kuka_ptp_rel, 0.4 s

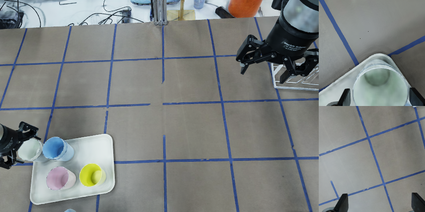R joints 88 -96 93 -87 -88 16, 454 -250 356, -1 3 -100, -31 -95 -2, 85. L joints -53 -79 -138 -52 89 -26, 346 463 101, 0 0 -100, 90 -44 0, 85. Camera 181 -17 792, 42 4 -91, -1 -100 -5

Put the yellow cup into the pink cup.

L: PTP_REL {A1 -9.64, A2 8.70, A3 -3.87, A4 -4.73, A5 0.13, A6 -9.65}
